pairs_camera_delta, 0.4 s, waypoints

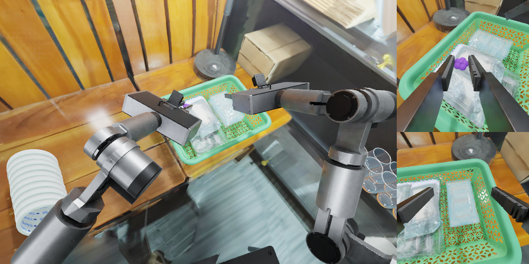R 129 -120 568, -32 -26 91, 93 -24 26, 81. L -36 -78 540, 33 -31 89, 86 48 -15, 19. Camera 559, 12 -48 -87

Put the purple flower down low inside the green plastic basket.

R: position x=+0 y=+4 z=+4 rotation rx=-0.1 ry=+0.1 rz=-0.1 grip=-1 | L: position x=-2 y=+9 z=+14 rotation rx=+0.0 ry=-0.3 rz=+0.2 grip=-3
